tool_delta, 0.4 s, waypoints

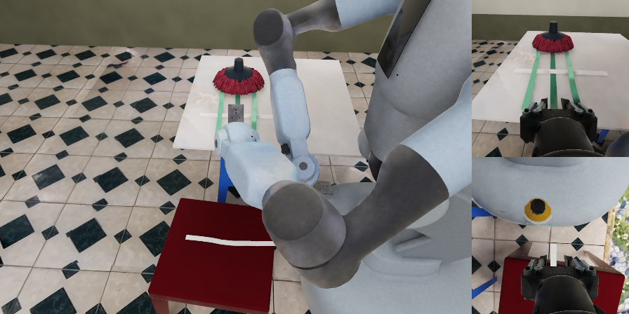R 152 861 532, 0 100 -1, 0 -1 -100, 40. L 4 677 788, 1 61 79, 100 0 -1, 32. Camera 692, 0 70 72, 100 0 0

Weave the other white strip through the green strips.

R496498532501500500501 L495500509500500500500
